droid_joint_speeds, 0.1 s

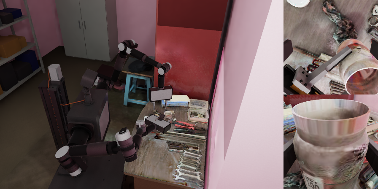R joints 24 81 -21 -105 8 30 111, 576 88 100, 51 83 -22, 85 -53 0, 59. L joints -68 92 61 -80 9 -80 41, 521 128 151, 0 1 -100, 95 32 1, 74. Torso joints 227. Base. Camera 533 -1169 1146, -9 82 -56, 99 11 0

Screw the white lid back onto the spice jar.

[0.00, 0.00, 0.00, 0.00, 0.00, 0.00, 0.00, 0.79, -0.22, -0.18, 0.04, -0.98, 0.07, 0.73, 0.21, 0.10, 0.000, 0.000, 0.000, 0.00]
